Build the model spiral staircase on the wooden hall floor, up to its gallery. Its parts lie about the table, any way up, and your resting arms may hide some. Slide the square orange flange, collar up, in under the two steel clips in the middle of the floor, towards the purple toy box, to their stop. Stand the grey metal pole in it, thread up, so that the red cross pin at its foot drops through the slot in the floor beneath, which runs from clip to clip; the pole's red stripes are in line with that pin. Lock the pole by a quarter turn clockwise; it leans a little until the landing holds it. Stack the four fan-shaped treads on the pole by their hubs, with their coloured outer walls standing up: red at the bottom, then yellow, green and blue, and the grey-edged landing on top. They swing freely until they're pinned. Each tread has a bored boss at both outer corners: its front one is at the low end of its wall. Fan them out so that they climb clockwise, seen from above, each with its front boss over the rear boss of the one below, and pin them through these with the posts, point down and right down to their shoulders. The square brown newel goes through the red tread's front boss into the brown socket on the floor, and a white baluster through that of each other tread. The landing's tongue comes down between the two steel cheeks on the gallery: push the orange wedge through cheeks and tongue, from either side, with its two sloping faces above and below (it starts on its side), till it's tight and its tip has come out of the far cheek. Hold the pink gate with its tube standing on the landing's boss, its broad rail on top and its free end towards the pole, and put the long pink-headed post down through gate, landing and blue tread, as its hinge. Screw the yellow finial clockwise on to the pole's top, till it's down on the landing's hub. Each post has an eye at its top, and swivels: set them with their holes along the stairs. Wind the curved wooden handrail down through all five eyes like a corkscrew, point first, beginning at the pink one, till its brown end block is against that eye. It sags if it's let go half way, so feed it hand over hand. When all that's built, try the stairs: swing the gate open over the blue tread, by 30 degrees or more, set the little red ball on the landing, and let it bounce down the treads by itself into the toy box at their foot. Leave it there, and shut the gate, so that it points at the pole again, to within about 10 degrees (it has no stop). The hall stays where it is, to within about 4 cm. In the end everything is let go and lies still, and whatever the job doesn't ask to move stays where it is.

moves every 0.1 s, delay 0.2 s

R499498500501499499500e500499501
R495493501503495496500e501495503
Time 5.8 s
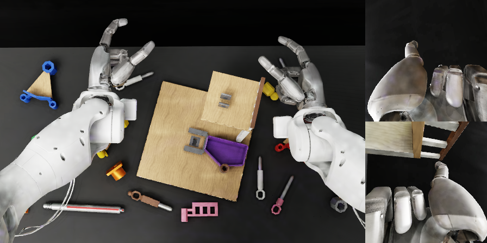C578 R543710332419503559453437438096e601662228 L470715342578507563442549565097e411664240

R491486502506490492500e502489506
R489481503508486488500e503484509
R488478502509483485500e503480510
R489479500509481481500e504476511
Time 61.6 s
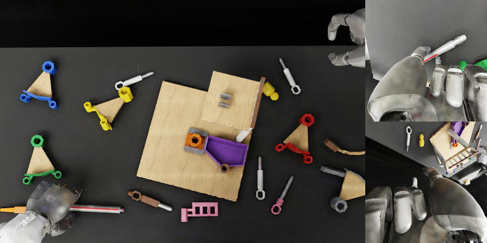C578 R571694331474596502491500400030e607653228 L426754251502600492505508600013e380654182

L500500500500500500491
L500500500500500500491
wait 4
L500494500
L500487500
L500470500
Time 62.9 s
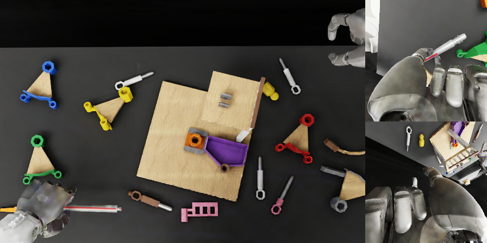C578 R571694331474596502491500400030e607653228 L427738251503600492505508600013e376631196

L498496502
hold
hold
hold
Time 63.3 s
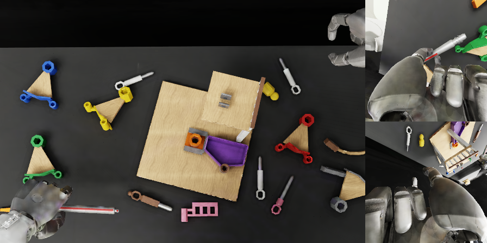C578 R571694331474596502491500400030e607653228 L426734251502600492506508600013e378621204

L500500500e500500500
L500501499500498499491e500501499
L501501498499496498491e499502498
L501501498497495498491e499502497
L500502498497494497491e499503496
L501502497497493496491e499503496
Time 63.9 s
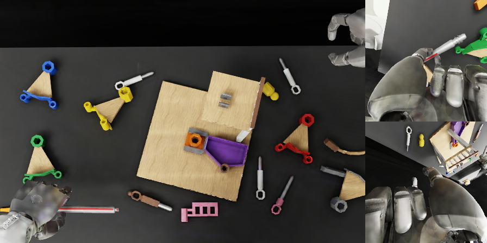C578 R571694331474596502491500400030e607653228 L426735250505599490501510599013e378622203

L502502497496491495491e499504495
L503502496495490494491e498505494
L504503496494489493491e498506494
L505503496493488492491e498507493
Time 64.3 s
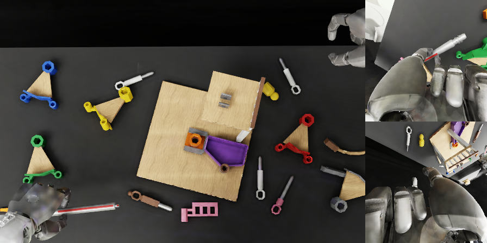C578 R571694331474596502491500400030e607653228 L427736248514598485488517598013e377623201

L506502495493487492491e498507493
L508502496493486491491e498508493
L510502497493485490491e498510493
L512501497492485489491e499510492
